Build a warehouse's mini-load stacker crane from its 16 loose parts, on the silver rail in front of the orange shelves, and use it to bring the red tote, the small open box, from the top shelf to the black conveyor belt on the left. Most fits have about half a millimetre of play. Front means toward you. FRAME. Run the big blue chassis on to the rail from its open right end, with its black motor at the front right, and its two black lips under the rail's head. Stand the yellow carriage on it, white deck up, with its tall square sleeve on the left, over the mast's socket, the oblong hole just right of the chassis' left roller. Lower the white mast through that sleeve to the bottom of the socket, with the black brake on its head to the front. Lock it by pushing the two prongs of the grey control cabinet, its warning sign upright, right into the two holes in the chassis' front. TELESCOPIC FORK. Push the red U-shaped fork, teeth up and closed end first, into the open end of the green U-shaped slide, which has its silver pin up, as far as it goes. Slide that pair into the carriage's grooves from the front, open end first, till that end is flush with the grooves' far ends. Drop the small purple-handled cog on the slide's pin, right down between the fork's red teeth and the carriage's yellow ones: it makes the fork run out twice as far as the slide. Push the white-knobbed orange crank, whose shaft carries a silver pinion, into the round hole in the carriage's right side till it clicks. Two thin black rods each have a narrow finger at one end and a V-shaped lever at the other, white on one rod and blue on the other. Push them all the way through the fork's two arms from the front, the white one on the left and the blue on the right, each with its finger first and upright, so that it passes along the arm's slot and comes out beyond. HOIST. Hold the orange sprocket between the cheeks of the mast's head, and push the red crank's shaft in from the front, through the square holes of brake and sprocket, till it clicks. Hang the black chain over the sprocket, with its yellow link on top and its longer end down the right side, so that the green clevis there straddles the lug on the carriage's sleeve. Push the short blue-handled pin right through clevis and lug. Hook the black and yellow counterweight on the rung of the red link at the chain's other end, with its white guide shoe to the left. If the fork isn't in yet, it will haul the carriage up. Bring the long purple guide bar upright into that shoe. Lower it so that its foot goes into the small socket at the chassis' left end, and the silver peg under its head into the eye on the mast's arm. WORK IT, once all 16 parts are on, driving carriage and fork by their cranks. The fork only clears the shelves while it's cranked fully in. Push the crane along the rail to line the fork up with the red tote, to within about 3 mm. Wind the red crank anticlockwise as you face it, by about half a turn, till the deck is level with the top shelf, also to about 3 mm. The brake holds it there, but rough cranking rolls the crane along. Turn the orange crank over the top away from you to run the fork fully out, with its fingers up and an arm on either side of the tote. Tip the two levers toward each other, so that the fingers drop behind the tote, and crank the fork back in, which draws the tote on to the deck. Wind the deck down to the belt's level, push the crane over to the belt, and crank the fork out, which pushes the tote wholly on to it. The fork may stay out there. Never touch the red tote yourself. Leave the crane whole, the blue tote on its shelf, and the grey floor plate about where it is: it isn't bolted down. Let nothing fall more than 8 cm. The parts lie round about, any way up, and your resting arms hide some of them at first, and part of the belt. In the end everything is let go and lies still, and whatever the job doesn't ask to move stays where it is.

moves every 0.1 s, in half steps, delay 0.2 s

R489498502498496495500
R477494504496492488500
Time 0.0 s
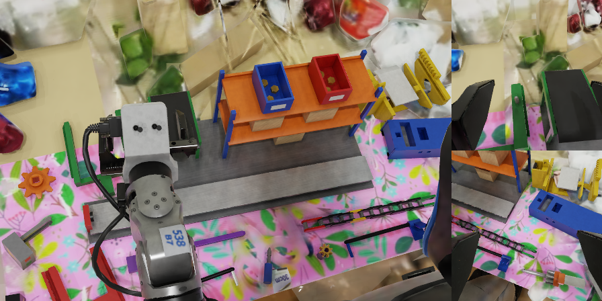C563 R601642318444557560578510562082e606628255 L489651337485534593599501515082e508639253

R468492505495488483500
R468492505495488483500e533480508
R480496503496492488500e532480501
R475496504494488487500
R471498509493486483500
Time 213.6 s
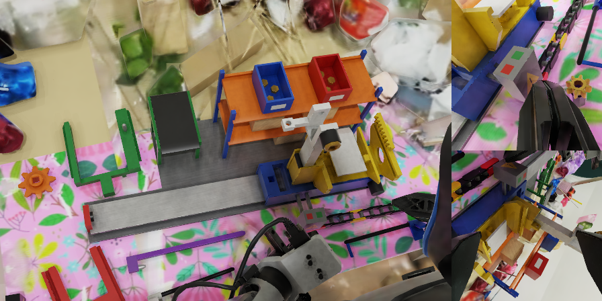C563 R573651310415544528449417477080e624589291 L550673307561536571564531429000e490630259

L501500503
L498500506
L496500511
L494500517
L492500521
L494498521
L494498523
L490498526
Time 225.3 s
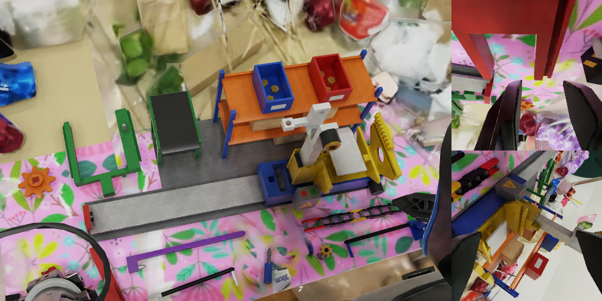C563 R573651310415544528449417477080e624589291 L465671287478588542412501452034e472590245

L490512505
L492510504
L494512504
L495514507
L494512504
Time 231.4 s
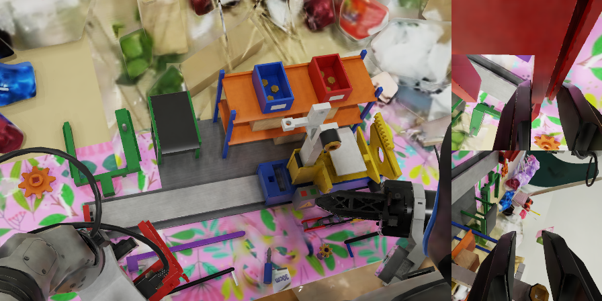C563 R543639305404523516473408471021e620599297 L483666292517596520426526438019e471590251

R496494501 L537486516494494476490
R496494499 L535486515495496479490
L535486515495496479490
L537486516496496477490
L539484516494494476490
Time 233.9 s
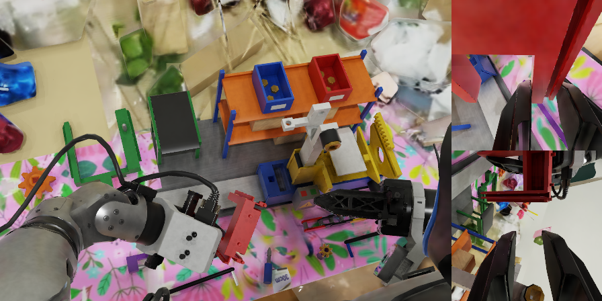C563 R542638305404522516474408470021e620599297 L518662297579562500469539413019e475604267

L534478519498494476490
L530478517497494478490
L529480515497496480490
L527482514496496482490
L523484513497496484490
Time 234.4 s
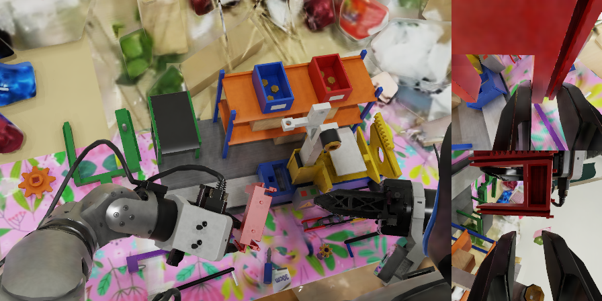C563 R542638305404522516474408470021e620599297 L525659300587549501479539410019e477609268

L521484512499496485490
L520484509499496485490
L518484509500498487490
L516484510500498487490
L516486510500498489490
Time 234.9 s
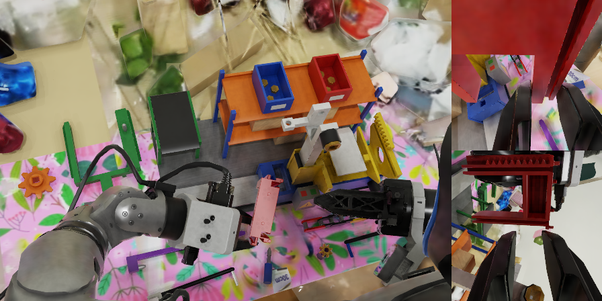C563 R542638305404522516474408470021e620599297 L529659301591542501484537408019e479611269

L516486510500498489490
L514486509500498489490
L514486509500498489490
L514486509500498487490
L516486508500498487490
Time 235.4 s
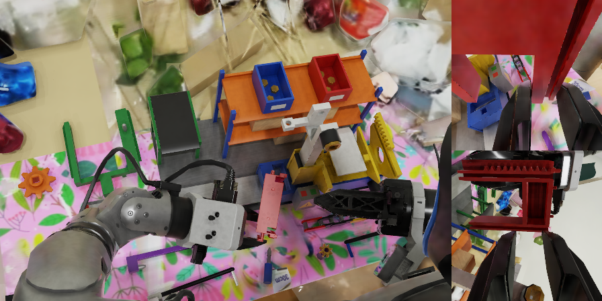C563 R542638305404522516474408470021e620599297 L531658301593537502488535407019e480613270

L516486510500498489490
L514484509502498490490
L514486509500498489490
L514488509500498489490
L514486509502498490490
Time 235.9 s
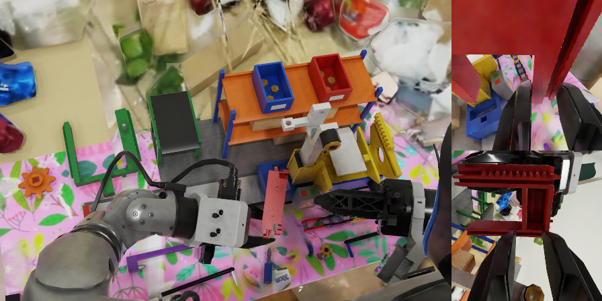C563 R542638305404522516474408470021e620599297 L534658302595532502491534406019e481615270

L508486507503498492490
L506486506504500495490
L505486508504500495490
L506486506504500495490
L506486506504500495490
L504486506504500495490
L504486508504500495490
L504486508504500495490
L504488508504500495490
L504488506504500495490
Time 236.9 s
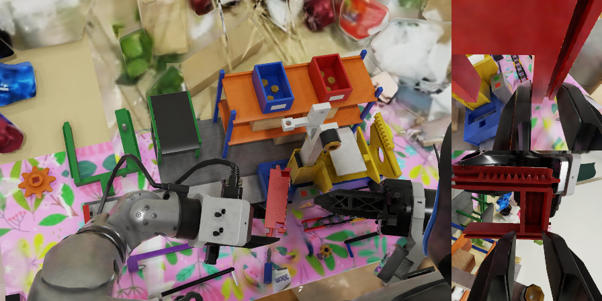C563 R542638305404522516474408470021e620599297 L535657302596529502492533406019e482616271

L504488506504500495490
L504486506
L504488506
L504488506
L504488506
L505486508
L504488506
L504488506
L504488508
L504488508
L505486508
L506486506
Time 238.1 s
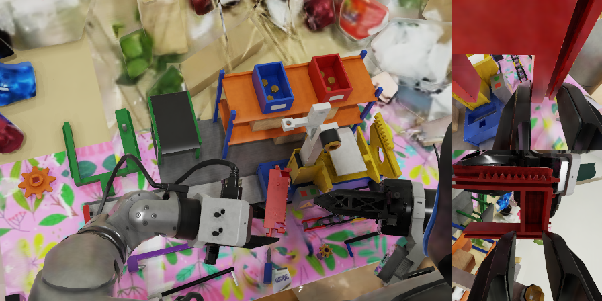C563 R542638305404522516474408470021e620599297 L535658302596529502492533406019e482616271

L506486506
L504486506
L504488508
L504488508
L504488508
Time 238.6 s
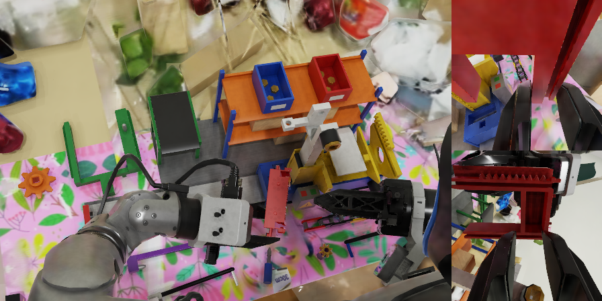C563 R542638305404522516474408470021e620599297 L535657302596529502492533406019e482616271

L504488506
L504488508
L504488506
L504488508
L504488506
L504488506
L506488506
L504488506
L504488506
L504488506
L504488506
L504488506
L504488506
L504488506
L504488506
L504490506
L502494505
L502494505
L501494504
L501496504
L501496504
R493504502 L501496504
R487506502 L501496503
R484508503499502502500 L501496504
R485508505 L501496503
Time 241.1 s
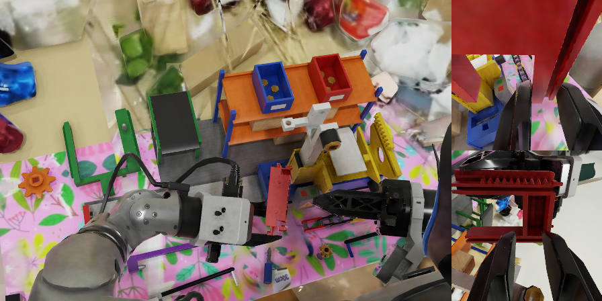C563 R541638305404522515474408470021e619600297 L535656302596527502493534406019e482616271

R487508506 L501496504
R488508504498502499500 L501496504
R488506504 L499496504
R492504504 L499496504
R494504504 L501498504
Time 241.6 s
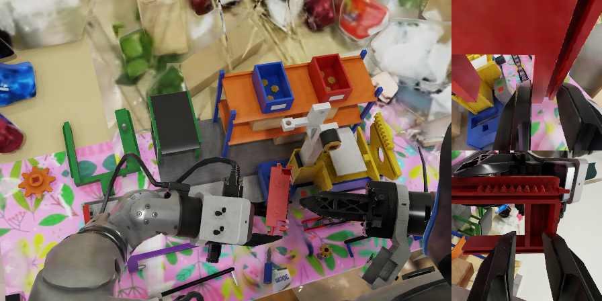C563 R537639305403521516475408471021e617603298 L536656302596527502493534406019e482616271

R492504505 L501496504
R490504505 L501496504
R492502505 L499498504
R492502505 L499498504
R490502505 L499498504
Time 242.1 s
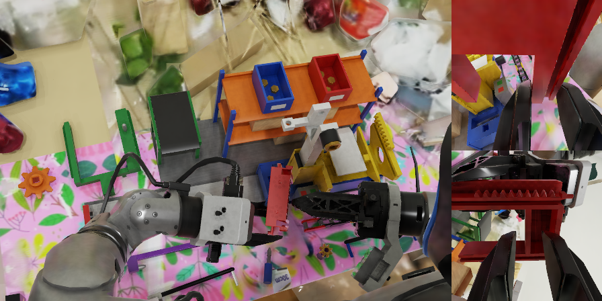C563 R536640305404521516475408470021e616605299 L536656302596527502493534406019e482616271

R490504505 L499498504
R492504505 L499498504
R494502506 L501498503
R492502505 L501496503
R492502505
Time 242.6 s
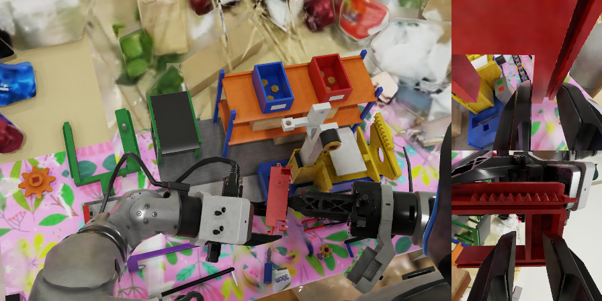C563 R534640305403521515475408470021e615606300 L535656302596527502493534406019e482616271

R492502505
R494502506
R496502505
R499502504
R499500504
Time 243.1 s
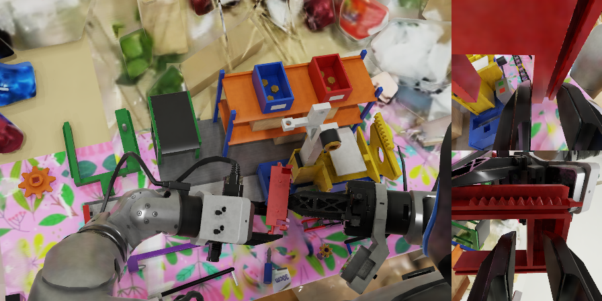C563 R533641305404521515475408470021e614607300 L536656303596527503493534406019e482616271

hold
hold
hold
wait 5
R500500500500500500478
R500500500500500500478
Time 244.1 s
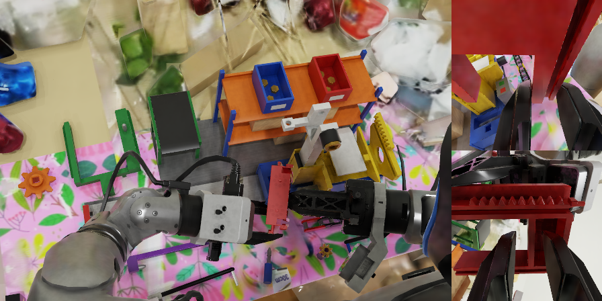C563 R532641306404521516475408471021e614607300 L536656303596527503493534406019e482616271

R500500500500500500492
hold
hold
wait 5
L500500500500500500514
L500500500500500500513
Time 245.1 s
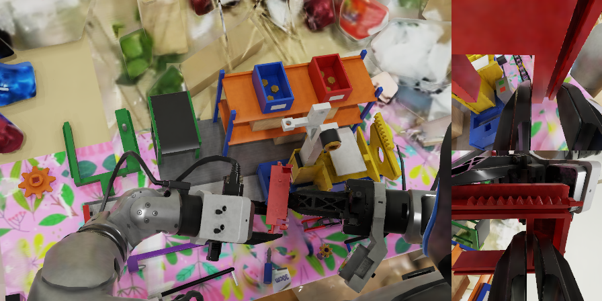C563 R532641306404521516475408470005e614607300 L536656303596528503493534406019e482616271

L499502502500500500509
hold
L497504501
L498504499
hold
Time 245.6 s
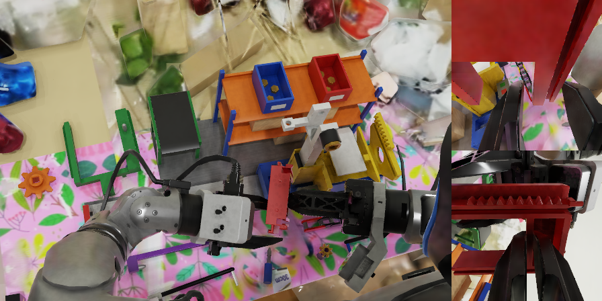C563 R532641306404522516474408471005e614607300 L536655303596527502492535407031e482616271

L500504500
L500504500
L500504500
L498506499
L498506499
L498504499
L498504499
L498506499
L500504500
L500504500
L500504500
L500504500
L500504500
L500504500
L500504500
hold
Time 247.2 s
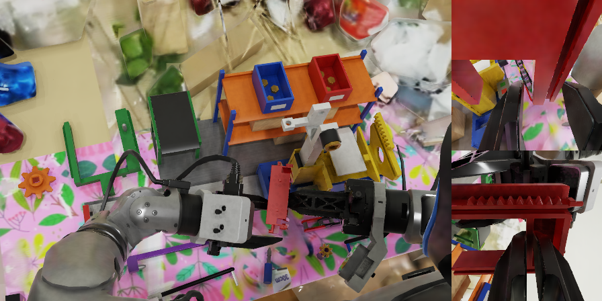C563 R532641306404521516475408471005e614607300 L536655303596527503493535407031e482616271

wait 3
L487500500
L475496497
L452486497
L435480498
L439480503509502512500
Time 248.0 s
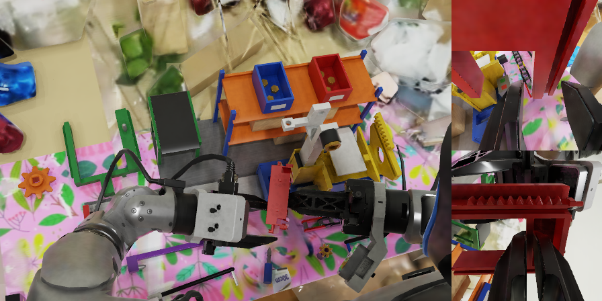C563 R532641306404521516475408471005e614607300 L532655303596527502492534406031e481614271

L450482509516506525500
L457490506521512535500
L463498502521514537500
L463504503521514537500
L461502507522514538500
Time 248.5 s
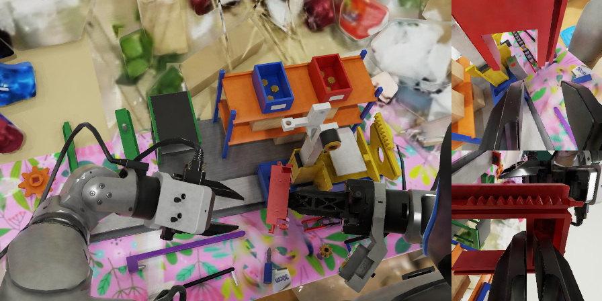C563 R532641306404521516475408471005e614607300 L520651305590544502481543412031e477607269

L461504509523514536492
L459504508524512539492
L460504511525512537495
L457504512524512539500
L459506513525514537500
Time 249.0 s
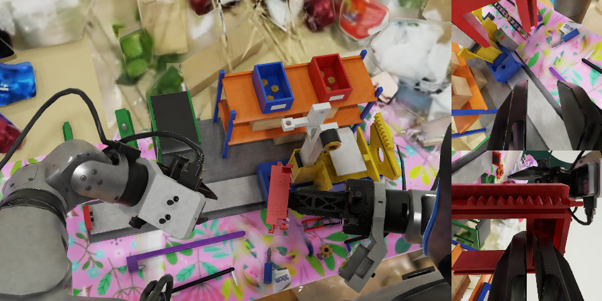C563 R532641306404521516475408471005e614607300 L511652306574567504460549423024e475601268

L457506514524512539500
L458508515524512539500
L458508517524512539500
L458510517527514537500
L457510518527514537500
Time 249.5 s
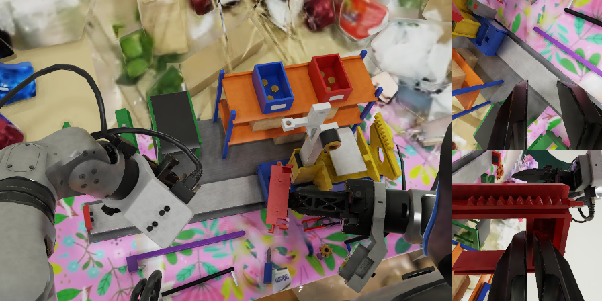C563 R532641306404521516475408471005e614607300 L502654309553584510439546436024e473596266

L455510518527514537500
L455512518526512539500
L455512518526512539500
L458514517526512539500
L455516518527512537500e497508480
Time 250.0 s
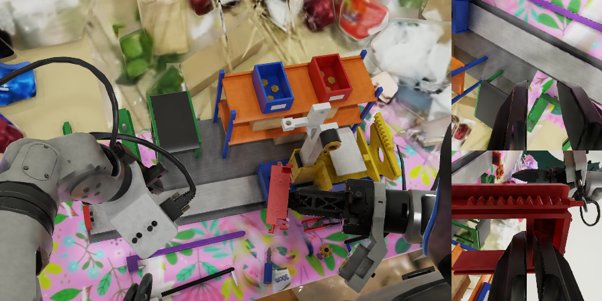C563 R532641306404521516475408471005e614607300 L492656311530593522421537451024e472594262

L455516518527512537500
L456512522527512537500
L461506524526512535500
L469508516520510526500
L474508512516508521500
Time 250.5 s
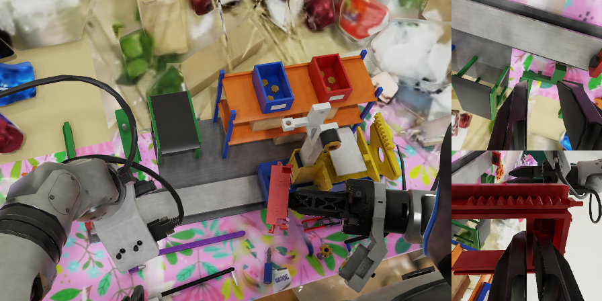C563 R532641306404521516475408471005e614607300 L484661314508593536410522463024e472596259

L478508509513506517500
L481510506509504516500
L483510505510504514500
L483510505510504514500
L483510505508504513500
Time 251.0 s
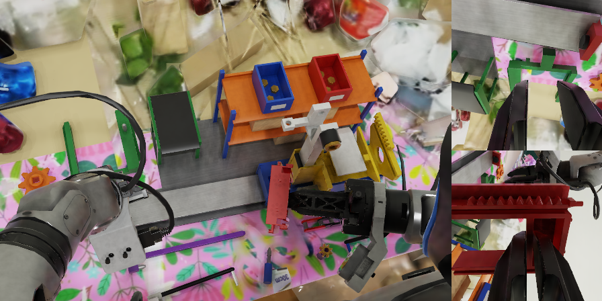C563 R532641306404521516475408471005e614607300 L480663316498590544406513469024e472597258

L488506504507504511500
L493502502502502505500
L496500501
hold
hold
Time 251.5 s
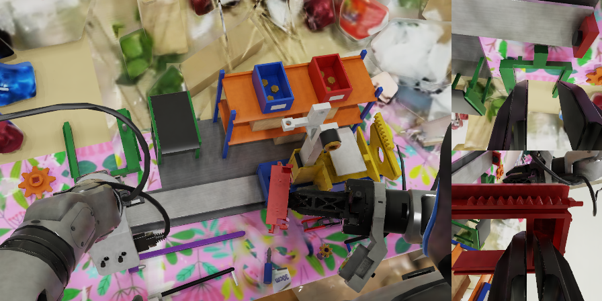C563 R532641306404521516475408471005e614607300 L478664316494588547405509471024e472598258

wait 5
L497516509
L496532518501502503500
L492542523
L487540519
L487528512
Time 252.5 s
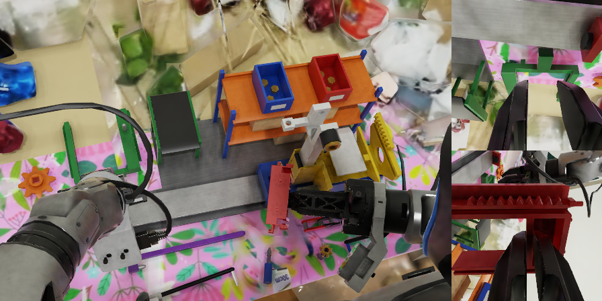C563 R532641306404521516475408471005e614607300 L479669319494588548404509473024e473601260

L488524509
L493522508
L495516507
L494514504
L496514505
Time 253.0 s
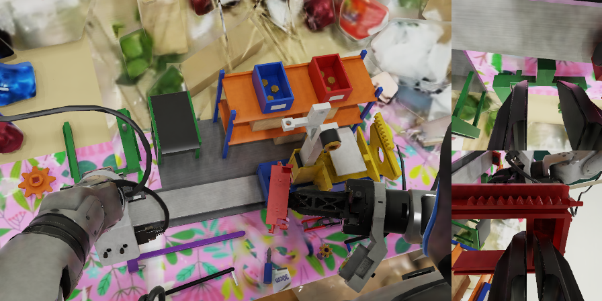C563 R532641306404521516475408471005e614607300 L478674322494588548404508472024e475605264

L498516506
L496514505
L495512502
L497512503
L497512503
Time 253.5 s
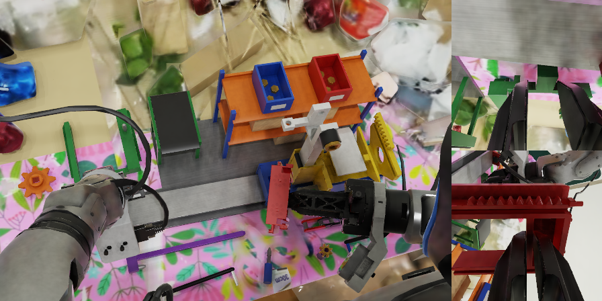C563 R532641306404521516475408471005e614607300 L477676323494588548404508472024e476607266

L497508501
L498504499
L499504497
hold
hold
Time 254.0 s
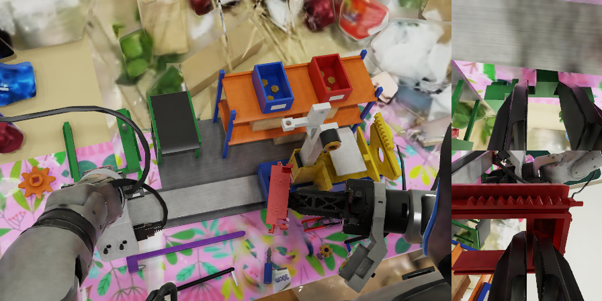C563 R532641306404521516475408471005e614607300 L477678324493588548404508472024e476608267

hold
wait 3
L500500500500500500482
L500500500500500500482
L500500500500500500491
L500500500500500500491
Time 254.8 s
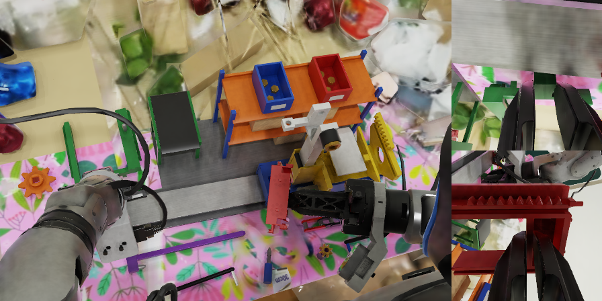C563 R532641306404521516475408471005e614606300 L477678323493588548404508472016e476608267

L500500500500500500491
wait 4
R513500500 L500496500
R525500501 L502492501
R532500499 L500488500
R530500494 L499484502
R530500494 L501482504
R530500494 L502474507
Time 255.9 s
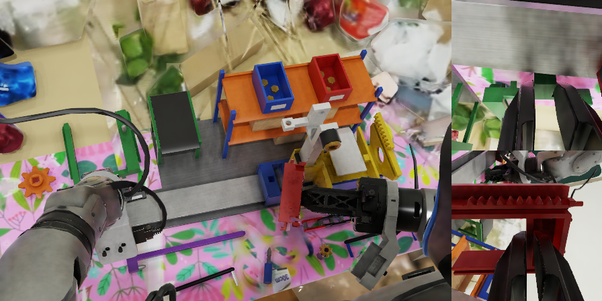C563 R537641307404521517474408470005e617604299 L476677323493588547404507472016e476607266

R532500495 L502466507
R532502495 L502460507
R532502495 L504460506
R525504496 L506468506
R527504497 L509474505
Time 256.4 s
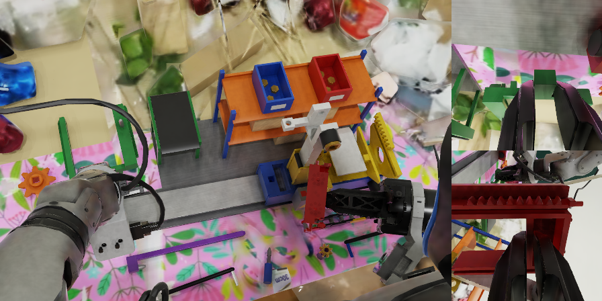C563 R544640306404520517475408470005e620599297 L476672323492588547404507472016e475604265

R531506496 L509478505503504499490
R537506498 L508476503
R535506498 L508476503503506499490
R537506498 L509476503503506499490
R537508498 L509476503503506499490
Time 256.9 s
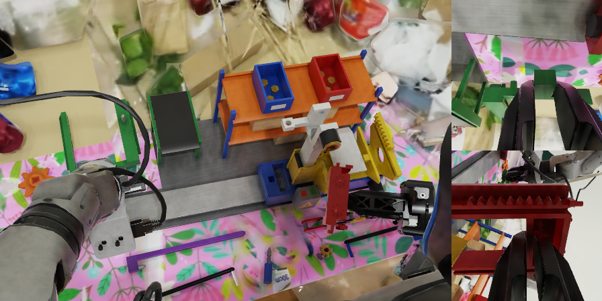C563 R550640306403520516476408470005e622596295 L477668322493588547404507474016e474602264

R539508499 L509476503503506499490
R539508499 L509478503503506499490
R539508499 L511478504503506499490
R539508499 L509478503503506499490
R539506499 L509476503503506499490
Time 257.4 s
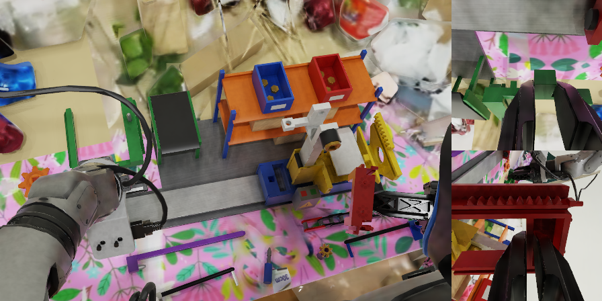C563 R558640306403520516476408469005e623592293 L479665321496588547403507478016e473599262

R534508500 L508480503503506499490
R535508498 L510480502503506497490
R539508499 L510478502503506497490
R542508500 L512476502503508499490
R542508500 L512478502503508499490
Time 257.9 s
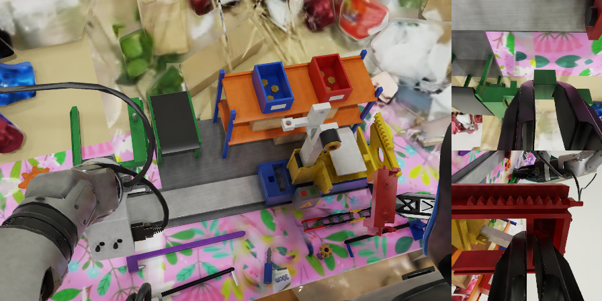C563 R564640306403519516477408469005e624590291 L480663320498589546402507482016e472598261

R542508500 L512478502503508499490
R543508499 L510478502504508499490
R540508500 L512478502504508499490
R530510500 L515474499503512499490
R519510501 L518468498503514499490
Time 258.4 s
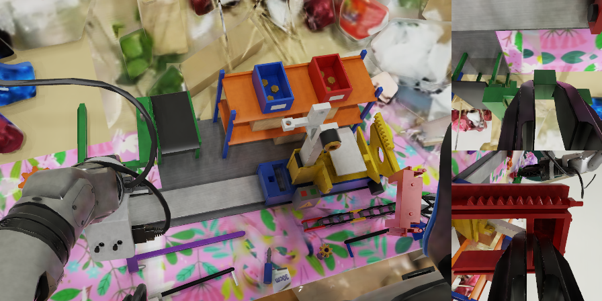C563 R571639306403519515477408469005e625588290 L482660319501588547401508487016e472595260

R513508500 L519466494503516499490
R511508500 L524468494503518497490
R509508499 L524468494503516497490
R509508499 L522468493503516499490
R511508500 L522468493503518499490
